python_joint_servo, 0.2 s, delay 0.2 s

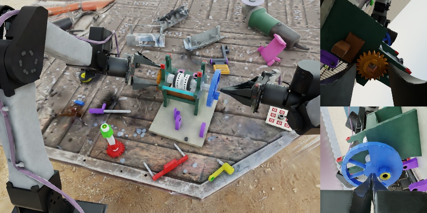R joints 9 117 38 67 -58 100, 347 -78 101, 37 92 -11, -37 3 -93, 0. L joints -2 118 66 -2 69 -69, 385 115 104, 17 -94 -29, 57 -15 81, 50. Camera -82 1 558, 61 15 -78, 15 -99 -8
right.servo_j([0.158, 2.049, 0.667, 1.165, -1.021, 1.740])
right.gripper.move(0.000)
left.servo_j([-0.034, 2.062, 1.149, -0.043, 1.208, -1.207])
left.gripper.move(0.050)

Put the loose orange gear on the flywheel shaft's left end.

left.servo_j([-0.040, 2.064, 1.146, -0.026, 1.202, -1.221])
left.gripper.move(0.008)
